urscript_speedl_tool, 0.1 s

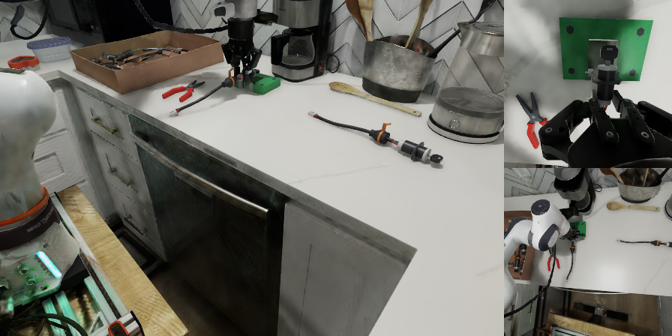R -37 339 959, -2 100 0, 78 1 -62, 27. Camera 392, -1 58 81, 100 2 0

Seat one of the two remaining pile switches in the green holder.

speedl(in_tool([-0.002, 0.002, 0.039, 0.00, 0.00, 0.00]), a=5)
rq_move(255)
